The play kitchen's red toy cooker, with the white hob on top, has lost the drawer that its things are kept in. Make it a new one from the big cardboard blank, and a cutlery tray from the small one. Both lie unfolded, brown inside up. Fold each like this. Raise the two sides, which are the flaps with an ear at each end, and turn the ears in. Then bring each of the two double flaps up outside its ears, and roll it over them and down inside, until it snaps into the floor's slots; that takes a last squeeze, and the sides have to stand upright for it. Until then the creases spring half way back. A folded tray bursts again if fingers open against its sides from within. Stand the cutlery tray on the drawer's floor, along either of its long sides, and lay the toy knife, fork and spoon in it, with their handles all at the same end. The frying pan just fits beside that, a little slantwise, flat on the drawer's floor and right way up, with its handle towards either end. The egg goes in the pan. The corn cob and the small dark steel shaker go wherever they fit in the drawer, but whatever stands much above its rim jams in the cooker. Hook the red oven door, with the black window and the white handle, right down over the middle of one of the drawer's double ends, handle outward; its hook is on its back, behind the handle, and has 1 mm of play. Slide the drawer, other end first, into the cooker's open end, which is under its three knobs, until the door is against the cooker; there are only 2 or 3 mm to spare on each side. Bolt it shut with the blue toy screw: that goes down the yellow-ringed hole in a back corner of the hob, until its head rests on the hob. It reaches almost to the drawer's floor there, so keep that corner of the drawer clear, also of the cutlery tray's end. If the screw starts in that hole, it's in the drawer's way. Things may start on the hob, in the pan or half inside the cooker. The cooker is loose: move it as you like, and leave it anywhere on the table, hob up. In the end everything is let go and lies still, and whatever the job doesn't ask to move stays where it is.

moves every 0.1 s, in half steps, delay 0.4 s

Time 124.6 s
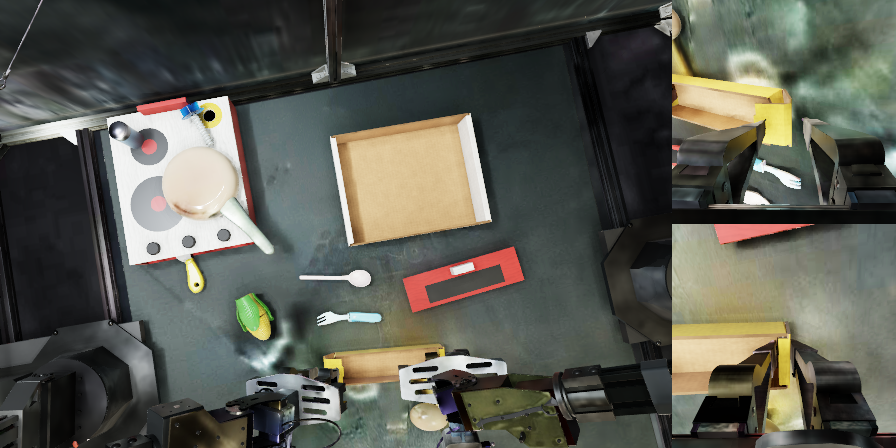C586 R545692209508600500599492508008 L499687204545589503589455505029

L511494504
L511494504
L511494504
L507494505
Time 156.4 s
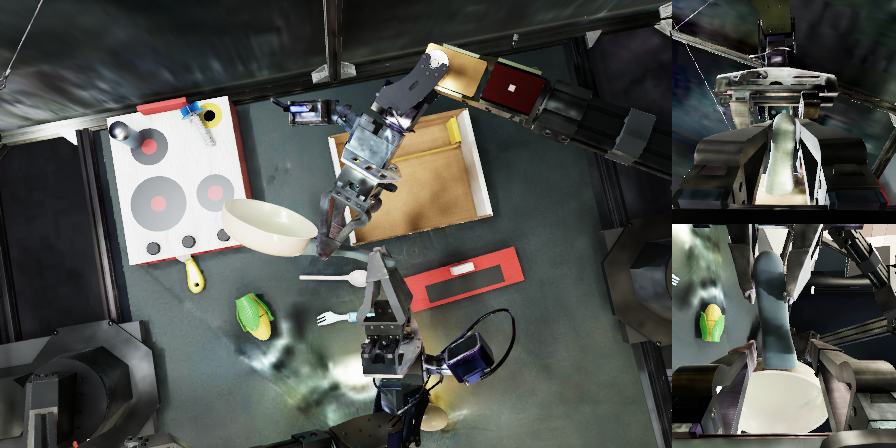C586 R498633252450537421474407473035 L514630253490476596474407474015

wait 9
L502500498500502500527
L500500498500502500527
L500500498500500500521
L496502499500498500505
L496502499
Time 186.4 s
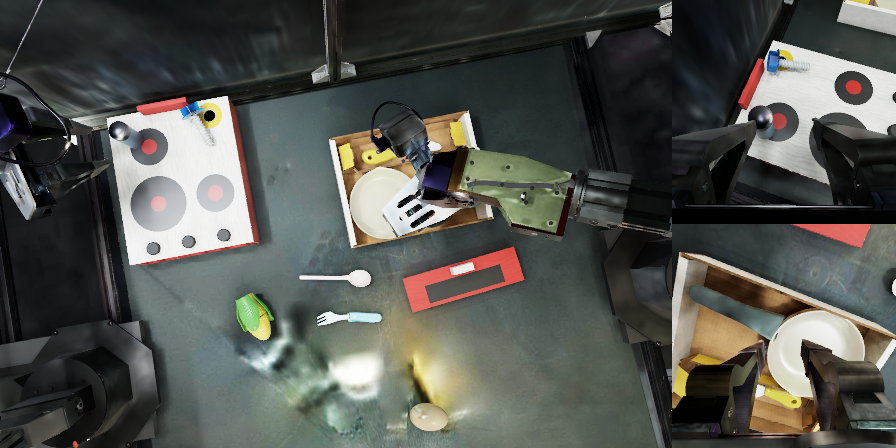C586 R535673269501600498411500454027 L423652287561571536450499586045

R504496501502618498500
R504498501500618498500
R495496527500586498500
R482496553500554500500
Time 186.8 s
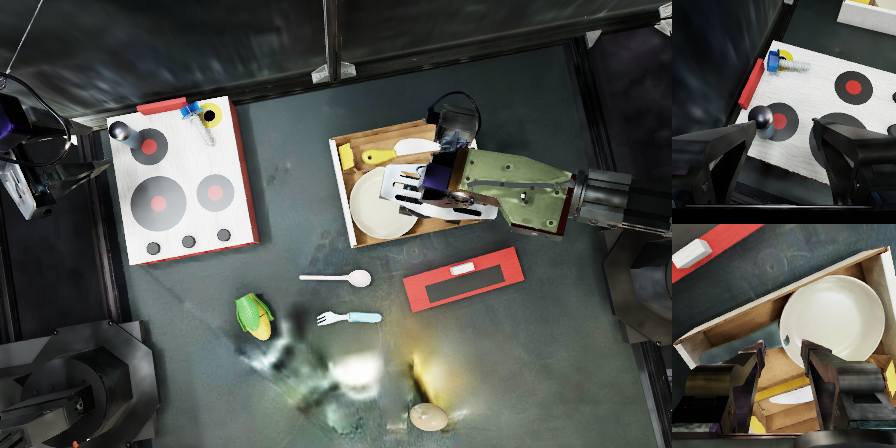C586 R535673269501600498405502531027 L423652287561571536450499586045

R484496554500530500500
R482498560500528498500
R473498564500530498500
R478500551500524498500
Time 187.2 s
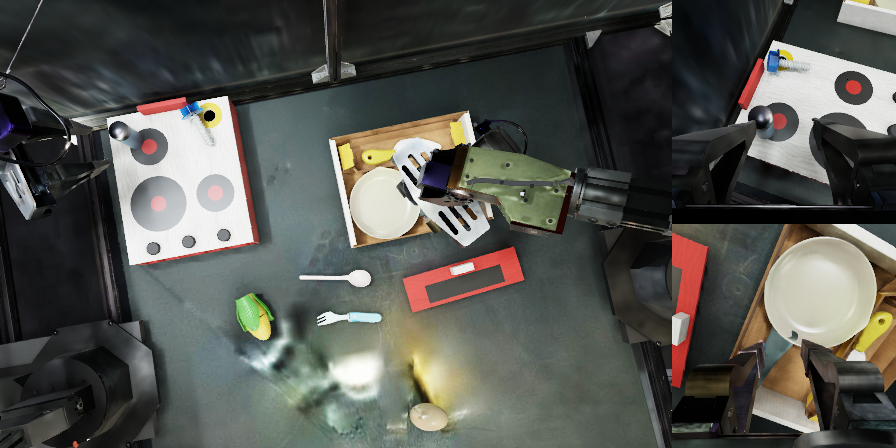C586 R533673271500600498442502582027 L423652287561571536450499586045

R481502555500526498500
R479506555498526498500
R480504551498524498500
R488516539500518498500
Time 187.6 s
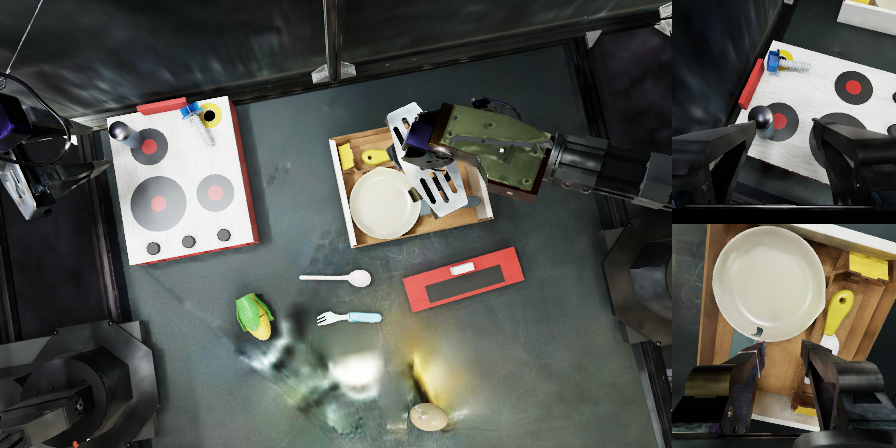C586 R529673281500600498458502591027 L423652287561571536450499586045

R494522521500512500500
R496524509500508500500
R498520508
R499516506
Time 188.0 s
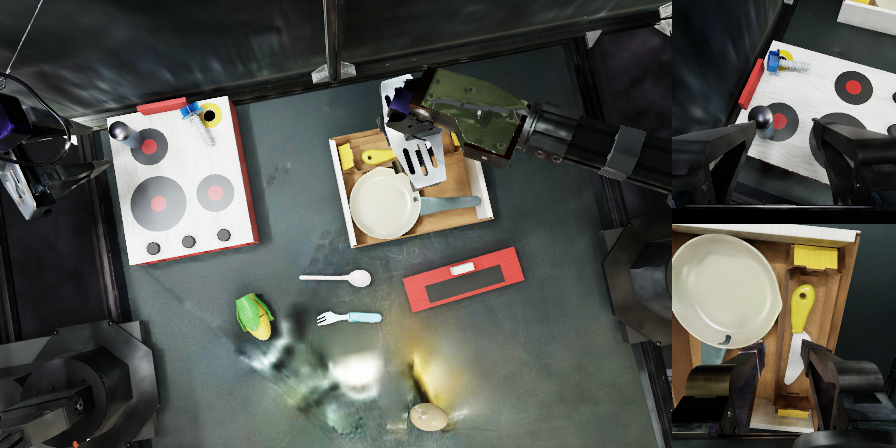C586 R525675291501600497472503596027 L423652287561571536450499586045

R501514506500504500500
R501514506
R501512506500504500500
R503514507
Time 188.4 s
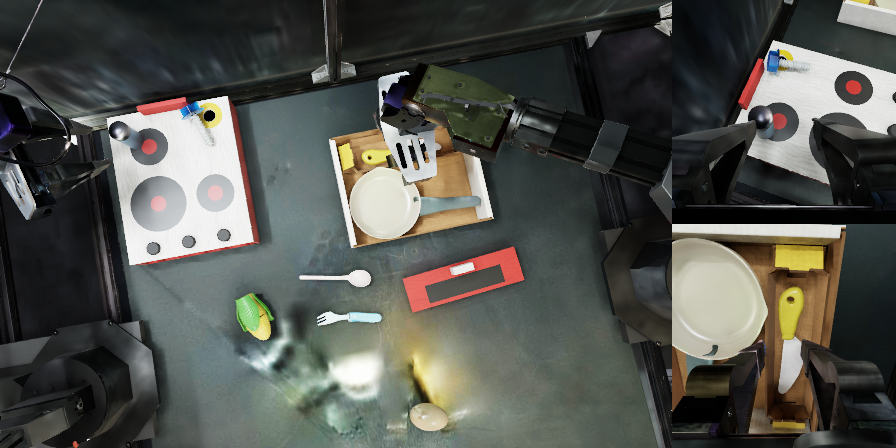C586 R524679292500600497476503597027 L423652287561571536450499586045

R501508504
R504502503
R504498501
R502496498
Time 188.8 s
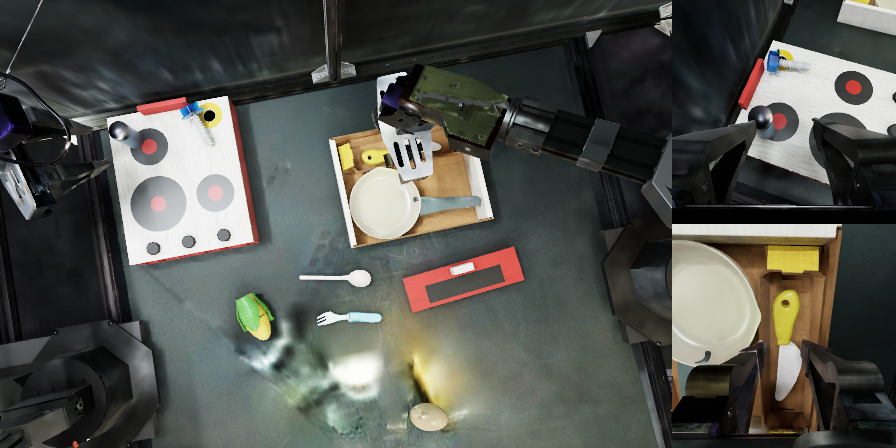C586 R523682293500600497478503597027 L423652287561571536450499586045

R502496498
R504496501
R502496500
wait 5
R504508501500502498494
R504518501502502498494
R502530500
R500536500
R498540498
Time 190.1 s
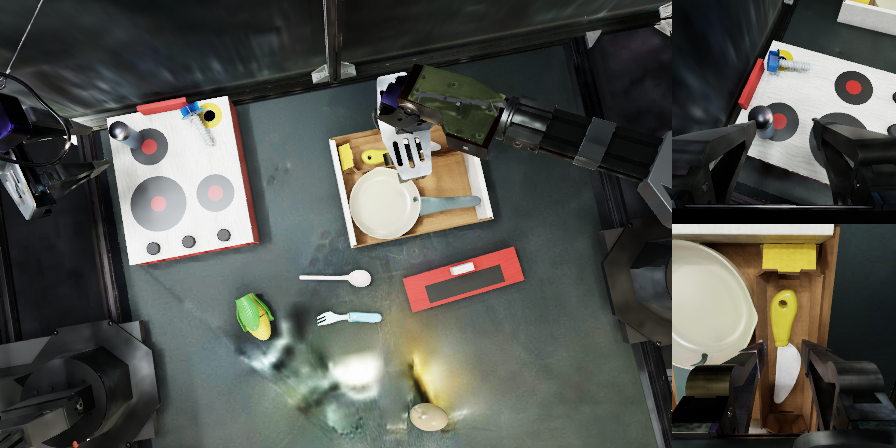C586 R524683294500600496479504598026 L423652287561571536450499586045

R500542498
R501540496
R502534498
R502528498
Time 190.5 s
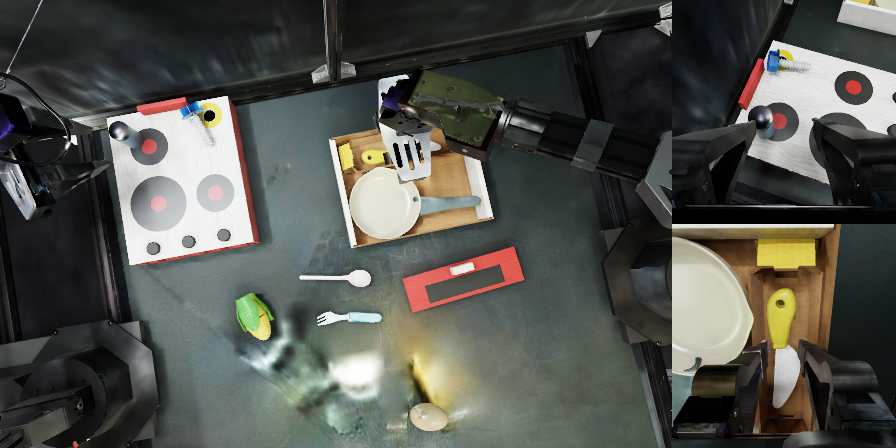C586 R524686294500600498480502598022 L423652287561571536450499586045

R502530498
R503530496
R503530496
R503530496498498498479
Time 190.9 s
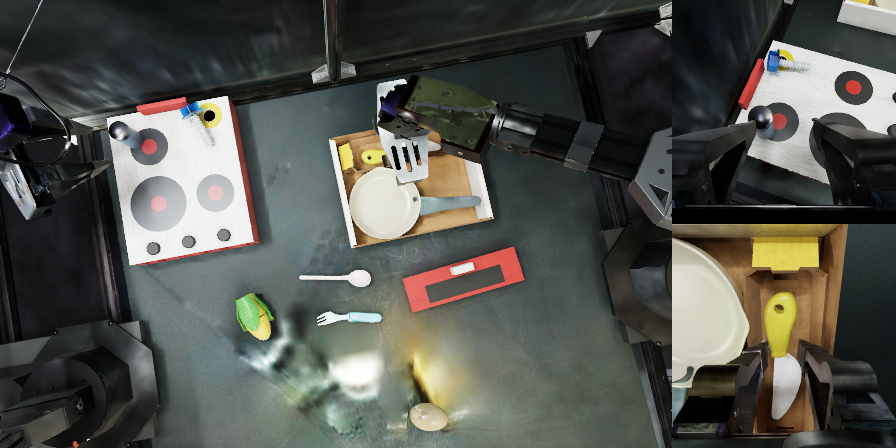C586 R524689294500600498480502598022 L423652287561571536450499586045

R503528496498498498479
R504528499498500498487
R504528499499500496487
R504526499498500498488
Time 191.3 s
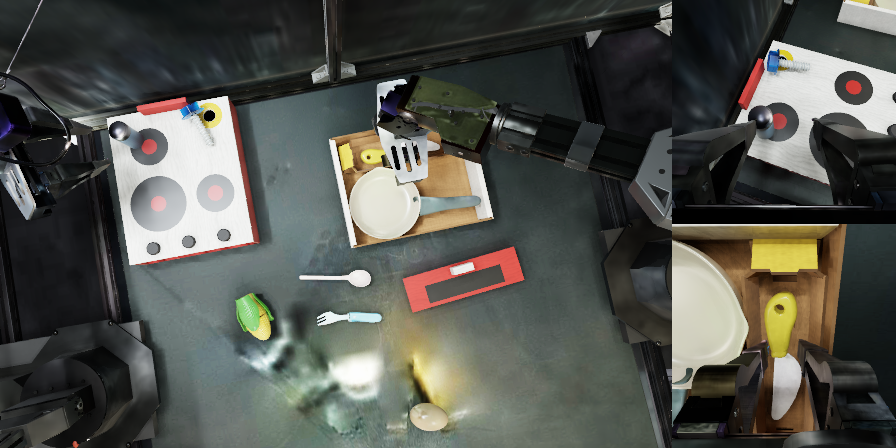C586 R524689294499600498480502598018 L423652287561571536450499586045

R507528497
R507530497
R504528499
R504528499
R504516499
R506506499
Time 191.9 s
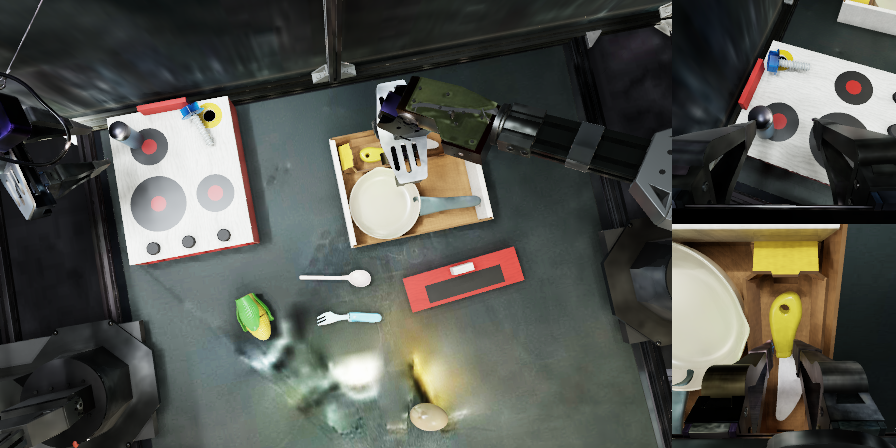C586 R523689294499600498480502598014 L423652287561571536450499586045

R507486497
R506468499
R500442500
R493422503
R491436502
R491464502
R491482502
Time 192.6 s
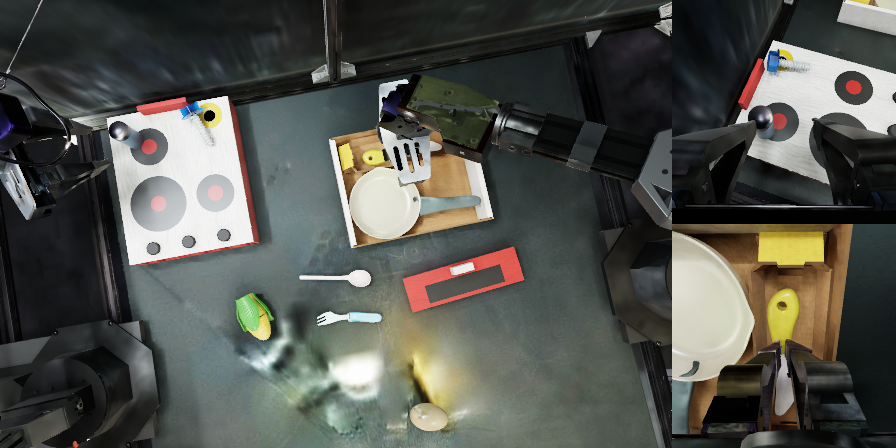C586 R525687294502600497480504598000 L423652287561571536450499586045

R491486502
R491488502
R491488502
R494488501
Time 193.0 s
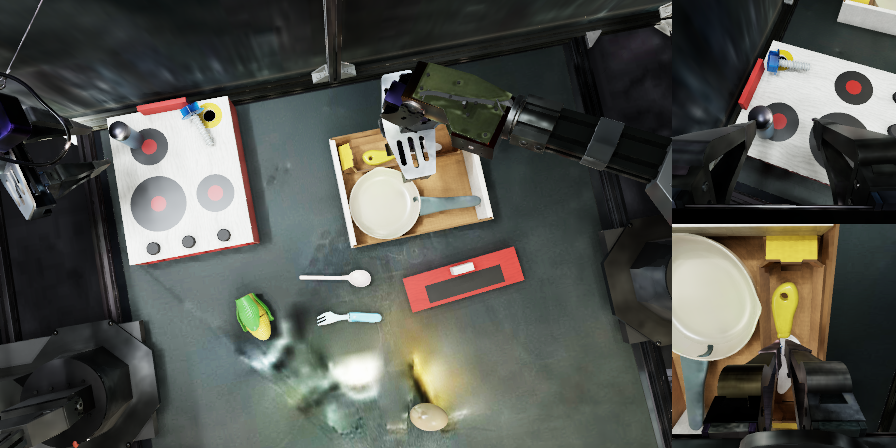C586 R525680294502600496480504598000 L423652287561571536450499586045

R496492501
R496496501
hold
hold
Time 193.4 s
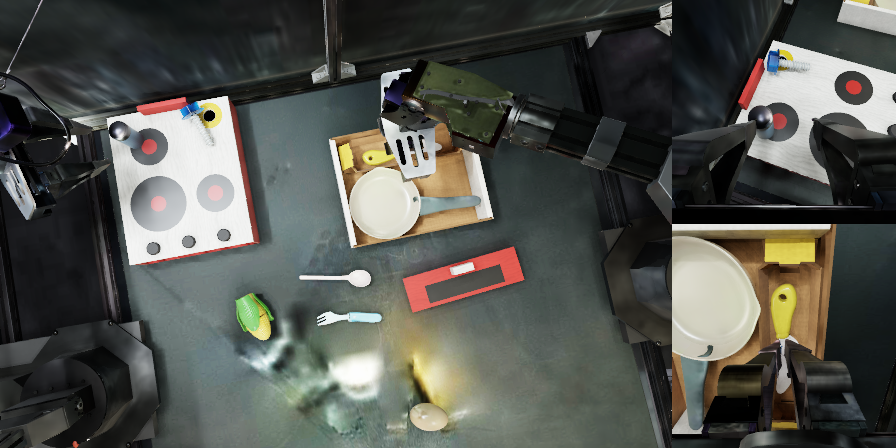C586 R525679294501600497480503598000 L423652287561571536450499586045

hold
hold
hold
R498516498500500498525
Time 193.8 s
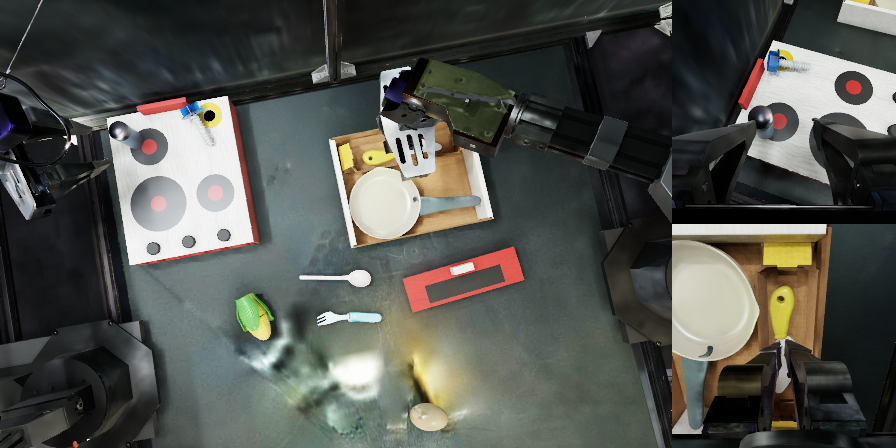C586 R524678294500600497480503598000 L423652287561571536450499586045

R497530495500498498525
R497528495498498498518
R501536494
R501540494
R503542494
R505540493
R507538493
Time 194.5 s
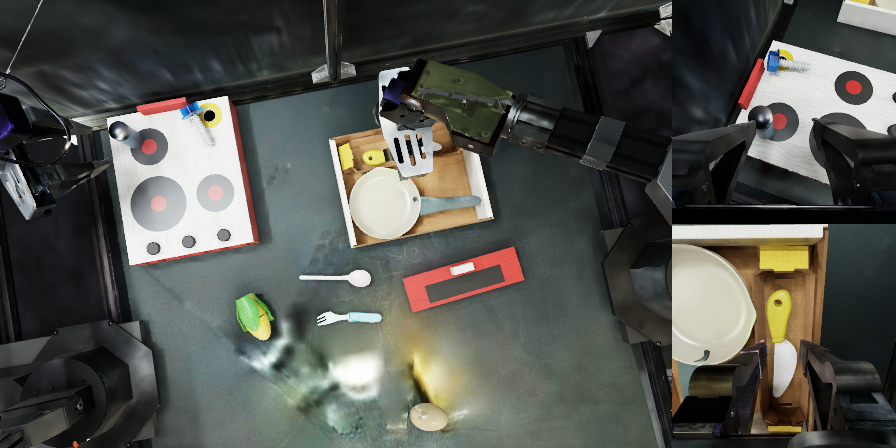C586 R523679295499600498480502598025 L423652287561571536450499586045

R507538493
R507538493
R508538491
R510530492
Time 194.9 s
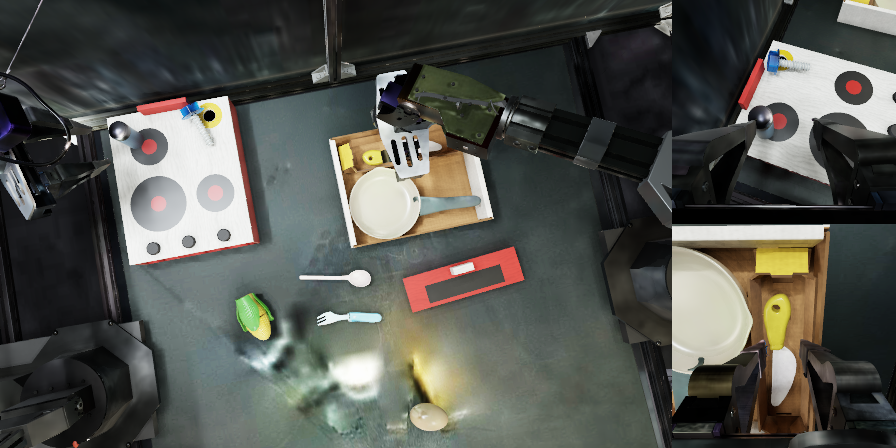C586 R523683295499600498480502598025 L423652287561571536450499586045

R510526492
R507522493
R507522493
R507522493
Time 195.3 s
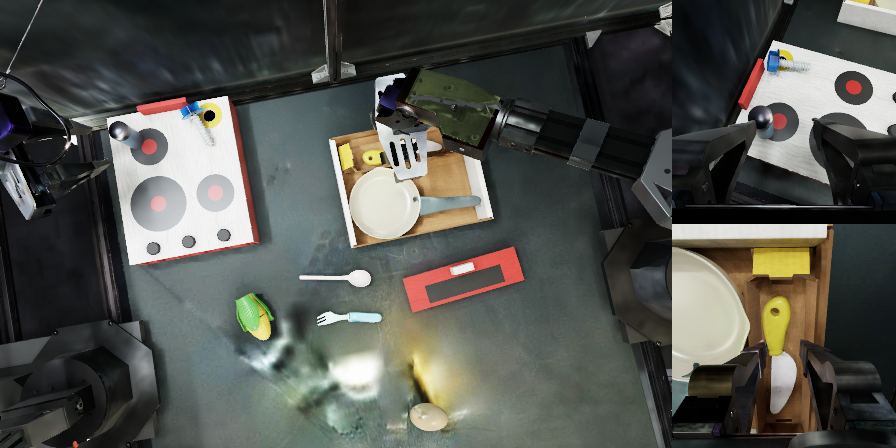C586 R523685295499600498480502598025 L423652287561571536450499586045

R507520493
R505516493
R503510494
R501506496
hold
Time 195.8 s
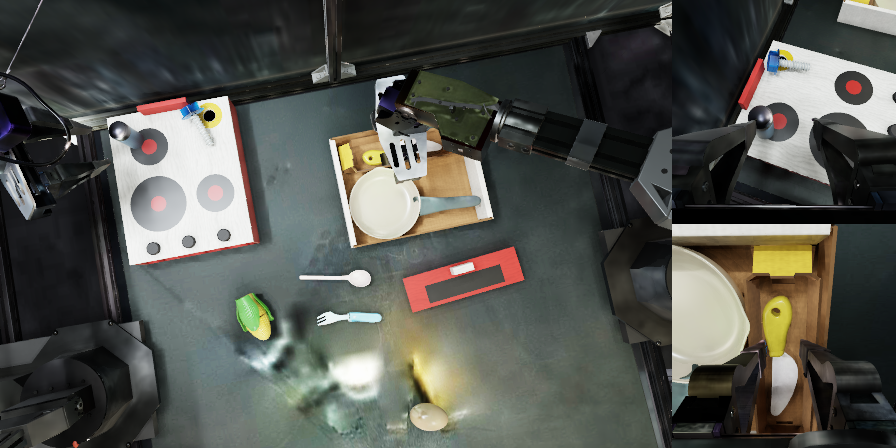C586 R523687294500600497480503598025 L423652287561571536450499586045

hold
hold
hold
hold
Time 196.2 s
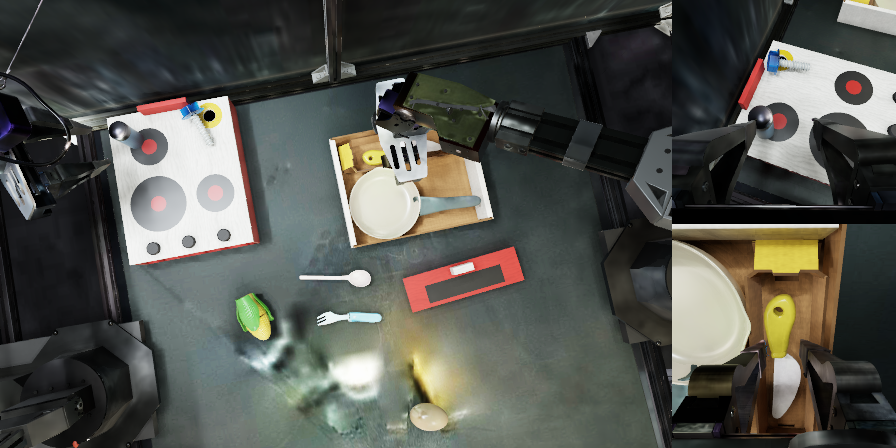C586 R524688294501600497480503598025 L423652287561571536450499586045

hold
R500504500
R500512500
R500512500
R500514500
R502518500
R502516500
R504518499
R504518499
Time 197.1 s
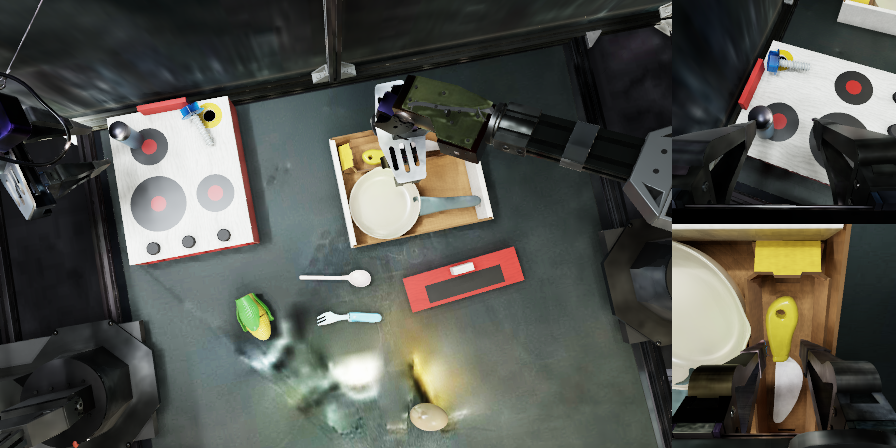C586 R523690294501600497480503598025 L423652287561571536450499586045

R504518499
R504516499
R504516499
R504516499
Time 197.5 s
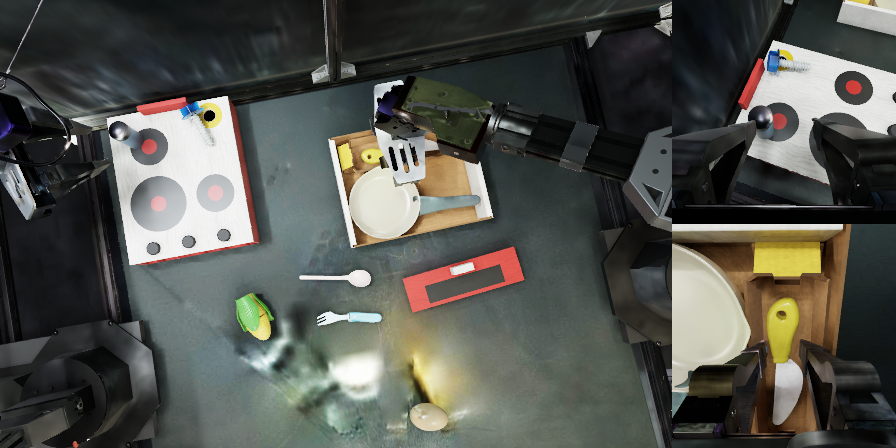C586 R523690294500600497480503598024 L423652287561571536450499586045

R504516499
R504516499
R504516499
R504516499
R506508499500500498495
R508500502500500498495
R509500504
R509500504
R508504502
R507506503
R507506503
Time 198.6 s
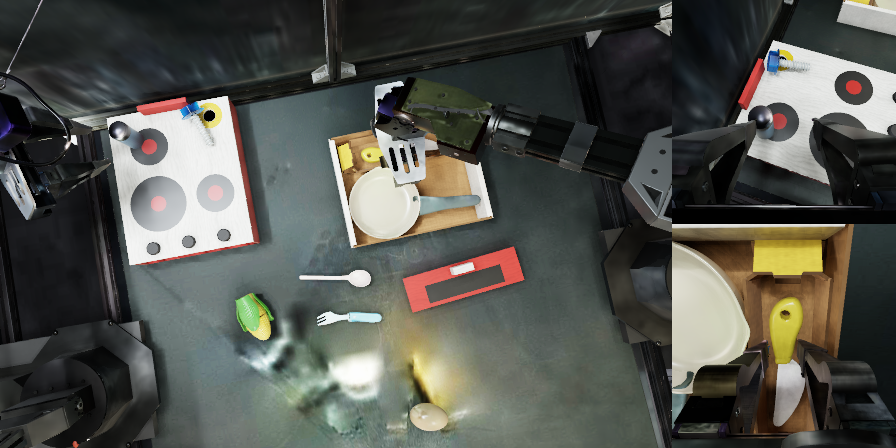C586 R523691294500600497479503598021 L423652287561571536450499586045

R507506503
R507504503
R508504502
R508504502
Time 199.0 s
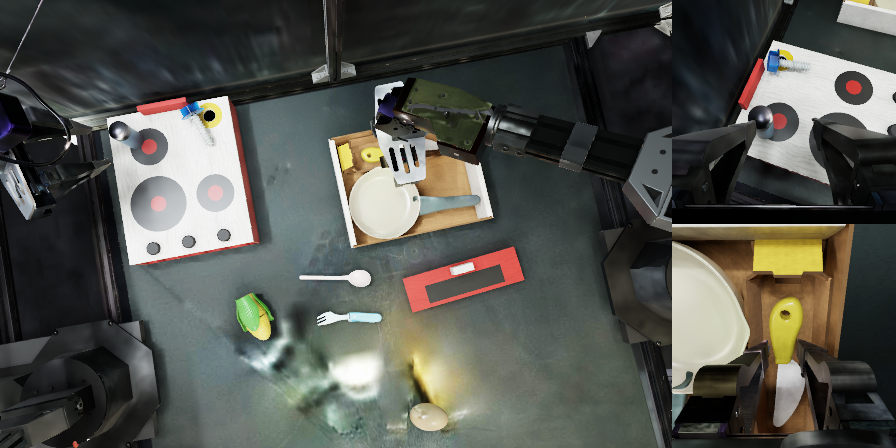C586 R523691294500600497479503598021 L423652287561571536450499586045

R508504502
R507504503
R507504503
R507504503500502500480
R507504503500502500480
R507504503498502498481
R507502503498502498481
R508504502498502498481
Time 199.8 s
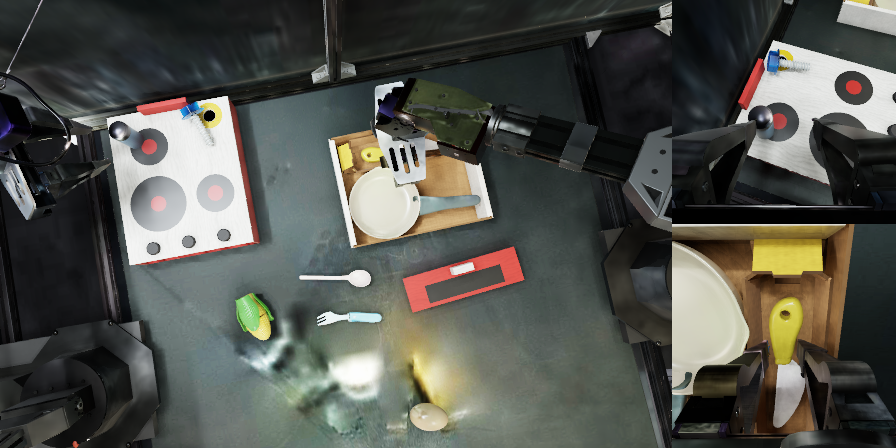C586 R523691294500600498479502598020 L423652287561571536450499586045

R508504502
R507504503
R508504502
R508504502
R506494501
R506484501
R504464503
R499446504
R493420505
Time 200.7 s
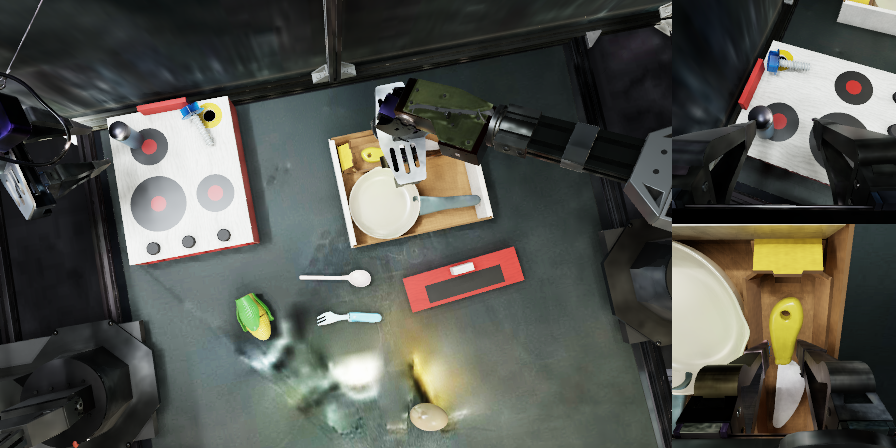C586 R524691294500600497479503598020 L423652287561571536450499586045

R488400508505500507490
R486422508505500507490
R488450510505500507490
R486468508504500509490
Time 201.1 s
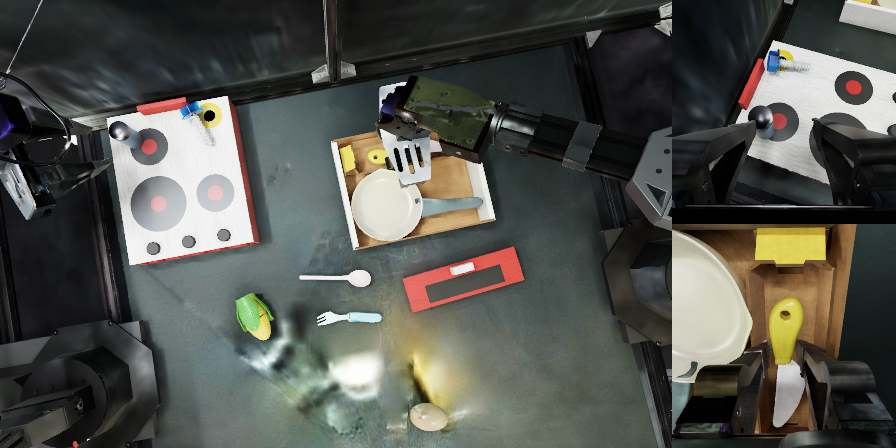C586 R526688293504600495480506598020 L423652287561571536450499586045

R486472508504500509490
R488472508503500507490
R488474508503500507490
R491480506503500507490
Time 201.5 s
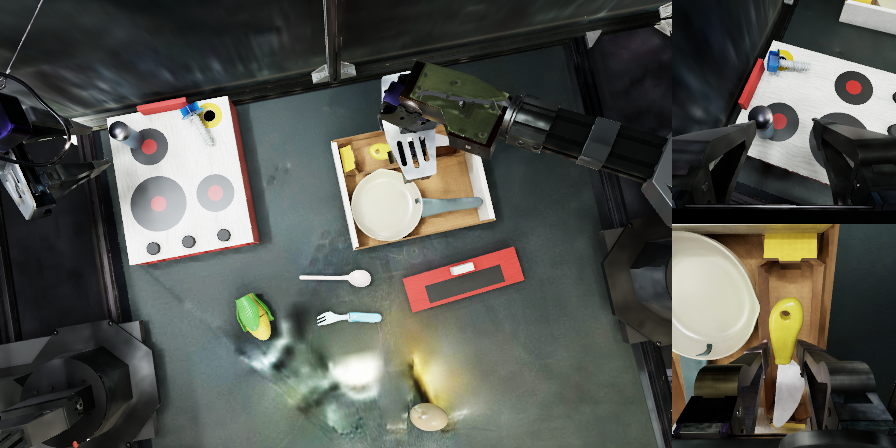C586 R526681293504600495480505598020 L423652287561571536450499586045

R493486503
R496492501
hold
hold
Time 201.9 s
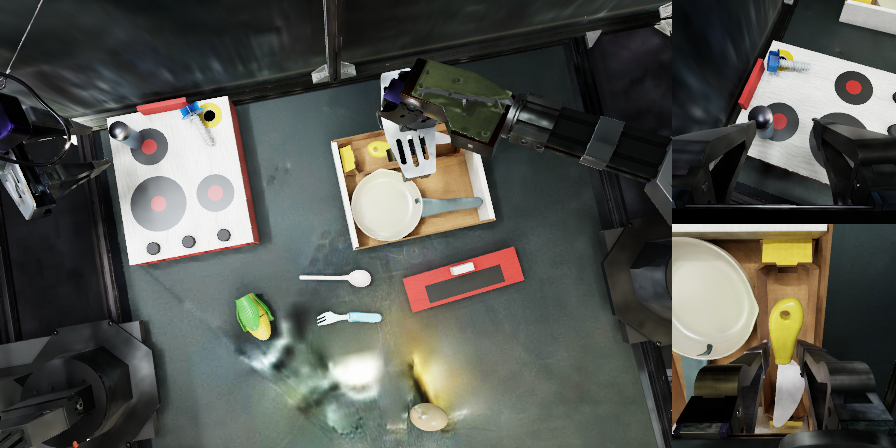C586 R525679294502600496479504598020 L423652287561571536450499586045

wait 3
R529492506 L523502496507508507500
R557484511 L546508493511518514500
R566484515 L555508488513522515500
R575496514 L558508485513524515500
R581504512 L556508484513522517500
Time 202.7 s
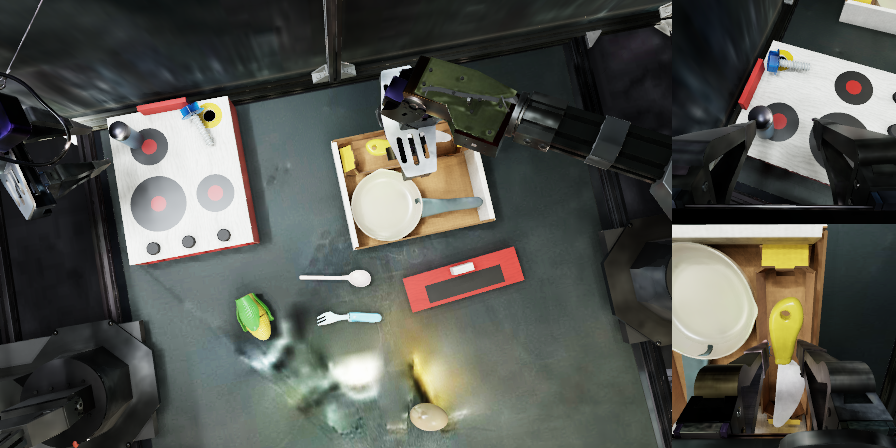C586 R525677294500600497479503598020 L423652288560571536450499586045

R583508512 L556510484513522517500
R587510515 L558508485513524517500
R589510513 L558510485513524517500
R588510511 L556508484513524517500
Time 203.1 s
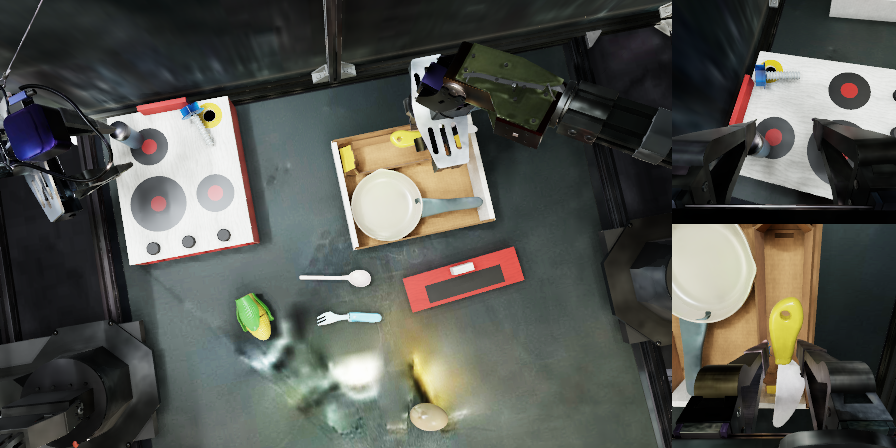C586 R535673297499600497479502598020 L431653287558573535461488591045

R588512511 L556510484511524516500
R588514511 L556510484511524516500
R588514511 L556508486511524516500
R588518511 L557508491511524516500
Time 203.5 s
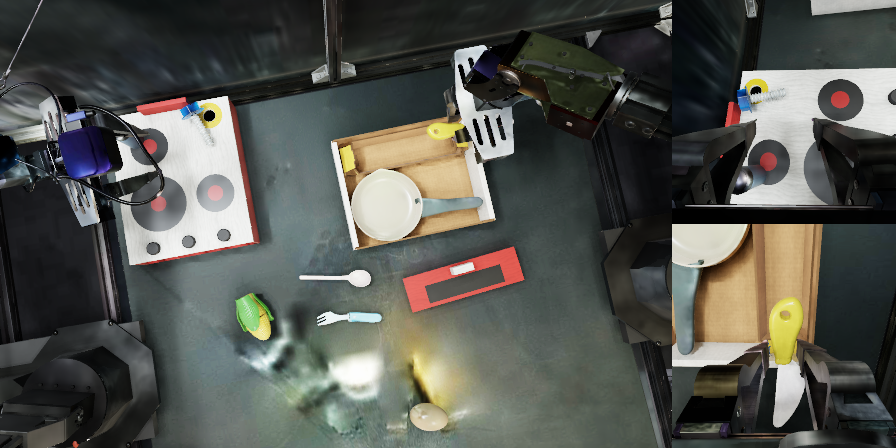C586 R549673299499600498479502598020 L441654285555576533475477594045

R588522509 L558506493513524515500
R586526508 L556504495513524515500
R562552506 L558502495513524515500
R541578500497502495490 L560502495513526515500
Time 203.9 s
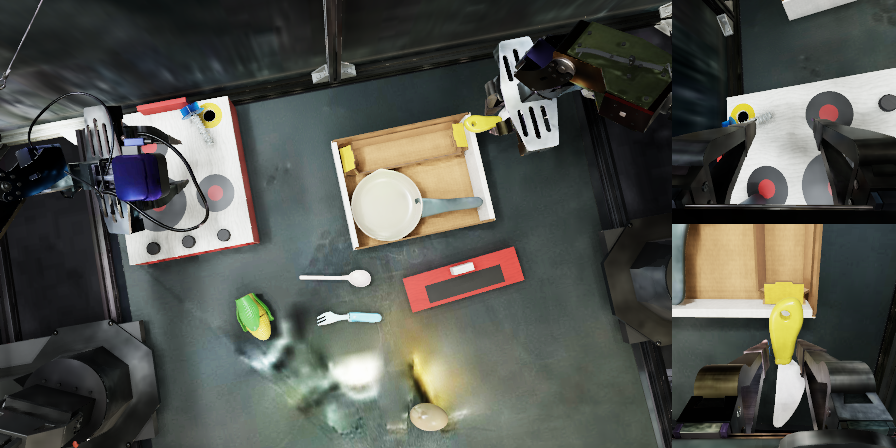C586 R563673302498600498479502598020 L450656282552580530492469595045

R527588495497500495490 L556502495511524514500
R520582492495500493490 L564504494513528515500
R516572491495500493490 L577504492515532517500
R512558490495500495490 L583504490517536519460
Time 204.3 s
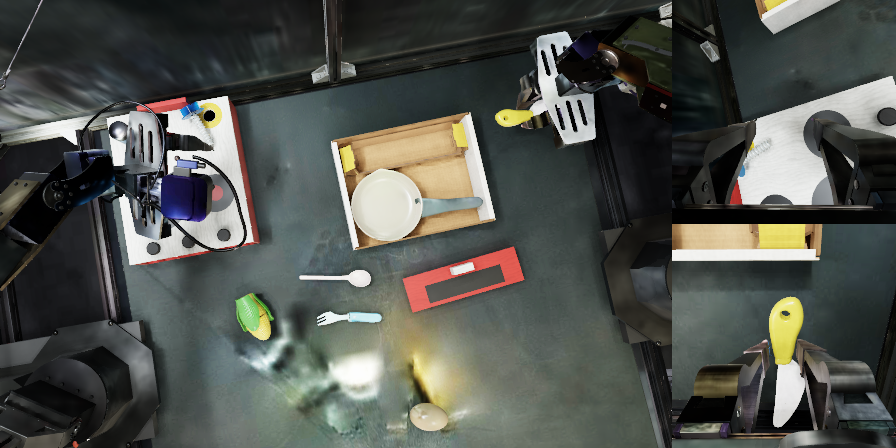C586 R575676305498600499480501598020 L460657281549582528509463592045

R512552488493500495490 L588504488517538519460
R514544489493500495490 L585504490515538519468
R512538488495500493490 L585502490515540519488
R512532488495500493514 L585502490515540517500
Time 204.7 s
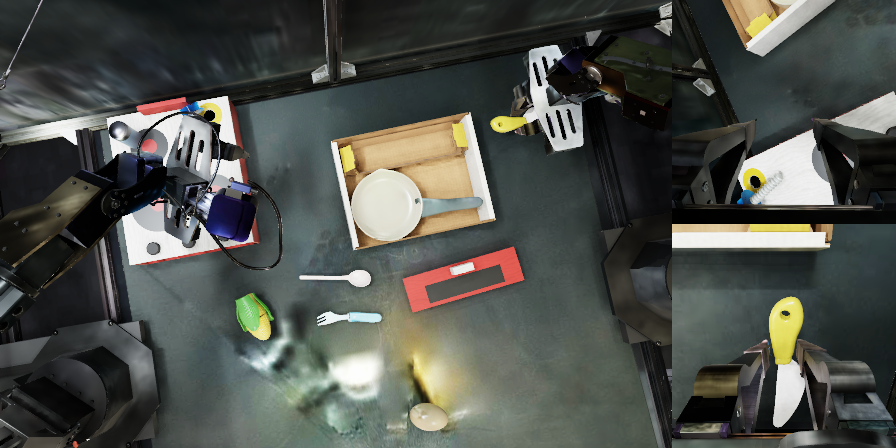C586 R576686305498600500480500598020 L471659279545585526530459586039

R513528486493500495513 L586502488515540517500
R513524486493502495511 L586502488513540517500
R512524488495502495500 L586500488513542517500
R513512486495500495500 L585498490513542517500
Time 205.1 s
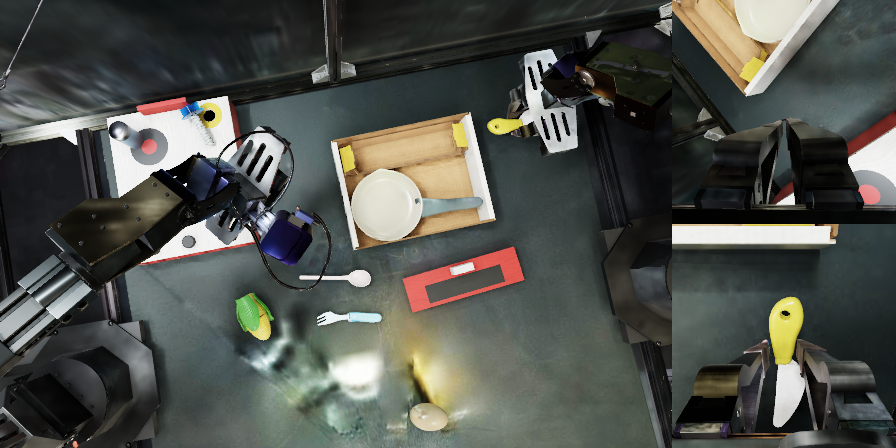C586 R576689306498600500479500598021 L486661277540589522554457573000

R513500486495500493500 L586500488513542517500
R508468489494500497500 L582502487511540514500
R503438494 L580502487510538512500
R498440498499502504500 L559498491509528508500
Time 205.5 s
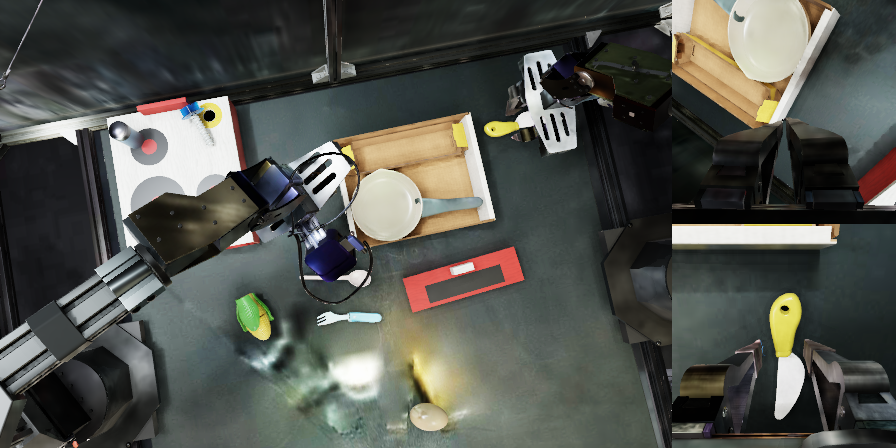C586 R577689306498600499479500598032 L500663275535592519574461554000

R478450488500500510493 L553514492507526507500
R457454478499500516493 L552532494507528507500
R459466478497500514495 L542528494505520505500
R454480475497498514500 L527536495504510501500
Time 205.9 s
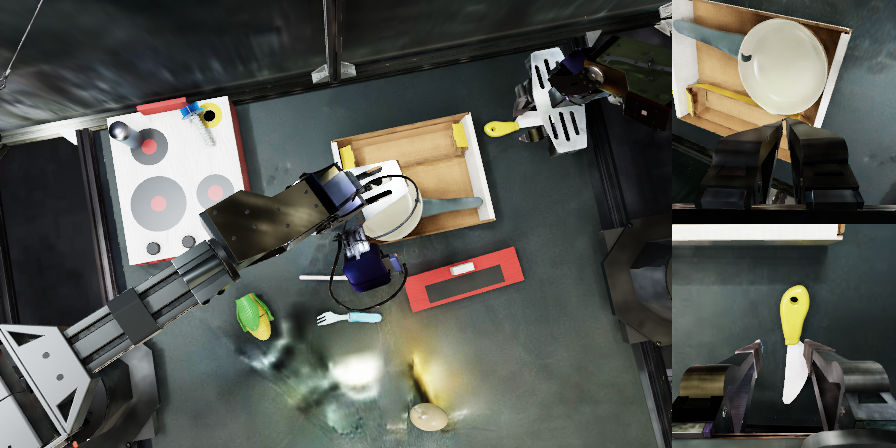C586 R578683304499600497479503598032 L513666273530594515588466533000

R450492472497498514500 L515548499505504497500
R441494468499498516500 L511564498505504497500
R456496475500500512500 L503548496
R476498487499500506500 L501540494
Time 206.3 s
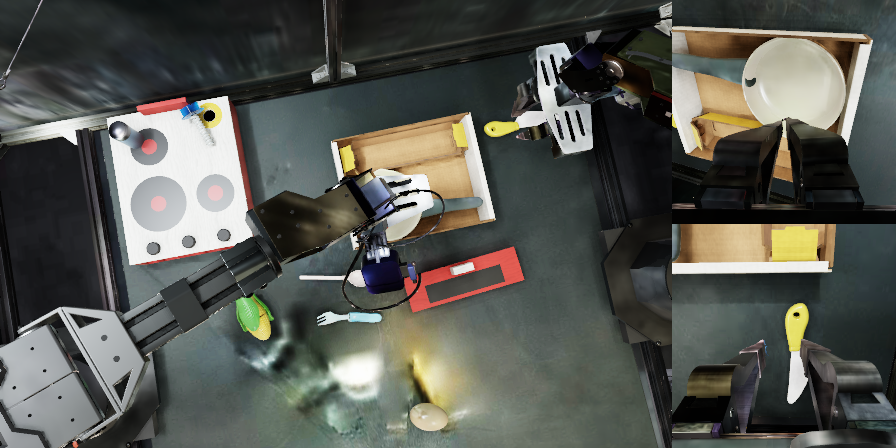C586 R573676301491600497480501598026 L520673272527595513593471521000

R493502495 L501540494
R496504497 L501542494
R496504497 L501538494
R498506498 L501524494
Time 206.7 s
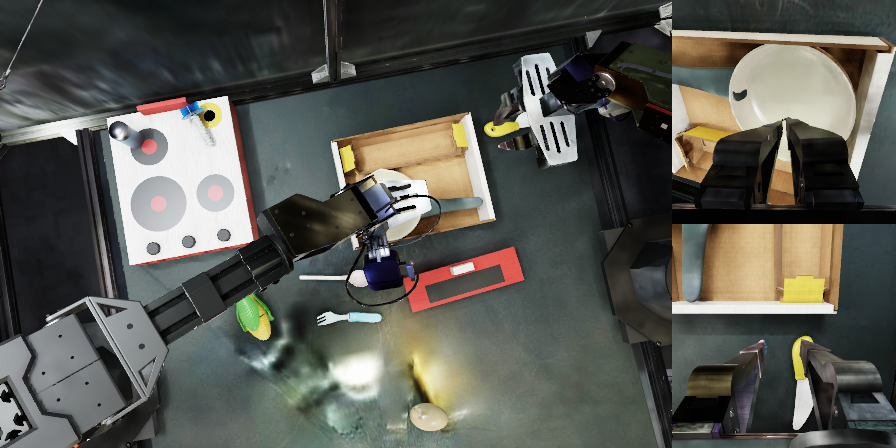C586 R565675297483599497479500598026 L522683273528595514593469520000

R498506498 L501518494
R498504498 L496514491500502502500
R498504498 L489522486499502506500
R498504498 L483526484496502509500
